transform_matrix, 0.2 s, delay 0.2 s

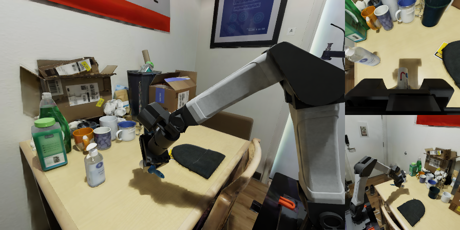R 438 126 77, 63 -9 -77, -33 -93 -15, 29. Camera 107 409 425, 61 -72 -33, -75 -66 5
matrix: 0.703 -0.325 0.632 0.438 -0.348 -0.933 -0.094 0.126 0.620 -0.154 -0.769 0.077; gripper: 0.029

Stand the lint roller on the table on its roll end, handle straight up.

matrix: 0.794 -0.512 0.329 0.404 -0.548 -0.836 0.023 0.120 0.263 -0.198 -0.944 0.080; gripper: 0.000
